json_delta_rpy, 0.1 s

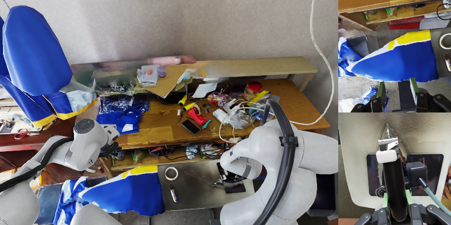R 314 -385 7, 0 0 -100, 98 18 0, 32. L 348 321 257, 17 0 -99, 1 -100 1, 48. Camera -101 41 1079, 67 -3 -75, -6 -100 -1

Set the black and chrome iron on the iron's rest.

{"right": {"position": {"x": 2.3, "y": -1.2, "z": 1.0}, "rotation": {"roll": -0.1, "pitch": -0.4, "yaw": 0.0}, "grip": 0.73}}
